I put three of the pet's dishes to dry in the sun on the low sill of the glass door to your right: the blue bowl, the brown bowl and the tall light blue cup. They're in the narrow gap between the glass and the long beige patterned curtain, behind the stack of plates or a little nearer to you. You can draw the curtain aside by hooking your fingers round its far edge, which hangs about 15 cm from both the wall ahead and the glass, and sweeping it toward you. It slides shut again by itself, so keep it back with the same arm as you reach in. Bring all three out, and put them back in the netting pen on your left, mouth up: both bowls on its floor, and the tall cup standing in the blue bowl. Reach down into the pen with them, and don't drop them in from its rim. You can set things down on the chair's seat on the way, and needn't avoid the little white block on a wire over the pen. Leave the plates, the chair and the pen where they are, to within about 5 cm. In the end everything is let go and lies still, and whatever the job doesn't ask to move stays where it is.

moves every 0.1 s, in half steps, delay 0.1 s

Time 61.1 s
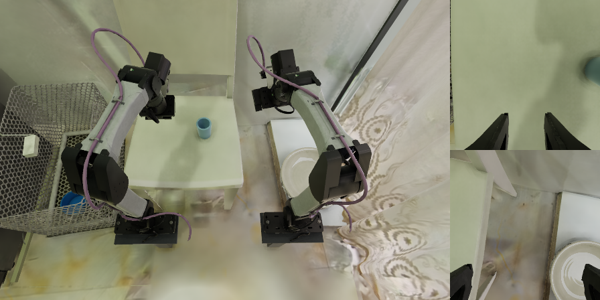C563 R538673387489587548597500523083 L457674368498596527600501501027

L617492500506500501500
L594490503506498501500
L578488504508498501500
L552488502506496503500
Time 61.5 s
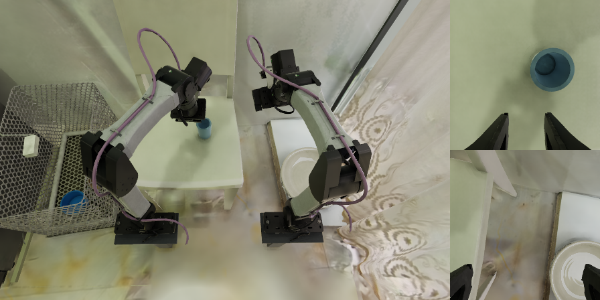C563 R538673387489587548597500523083 L477675368502596527600500495027

L534490502506496503500
L512488501506496503500
L498490500505496505500
L492488501505496505500
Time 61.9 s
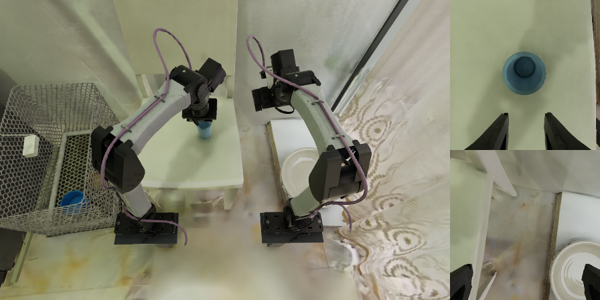C563 R538673387489587548597500523083 L483675369502596528600499496027

L490488501505498505500
L490488501505498505500
L490488501505498505500
L492488501
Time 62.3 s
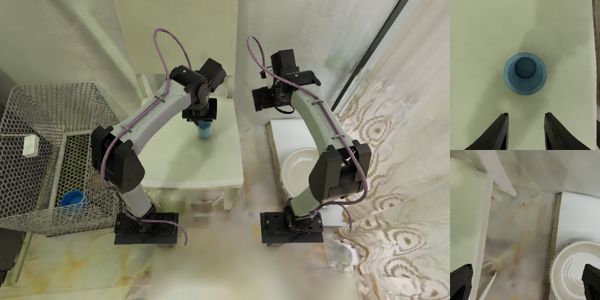C563 R538673387489587548597500523083 L482675369501596529600500497027

L494490499
L496490498
L496492498
L498494498
